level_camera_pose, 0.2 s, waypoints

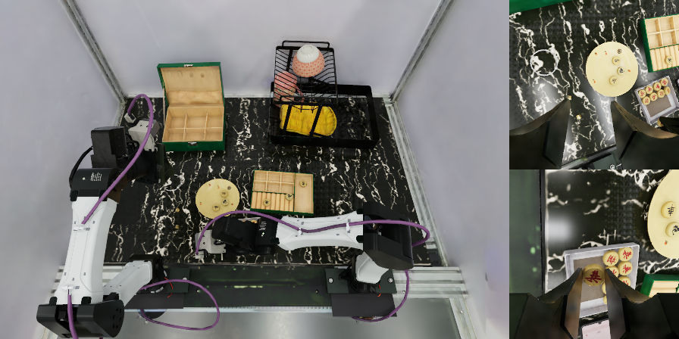R -73 870 261, -52 83 20, -10 -29 95, 25. L -257 696 411, 33 66 67, 94 -18 -29, 45. Camera 950, -1 86 51, 100 1 0
R482717315448583520490471595025 L436674353533566567594482471045

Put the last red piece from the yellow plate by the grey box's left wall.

R483723317456587523488468594014 L429676355519565574597501475045
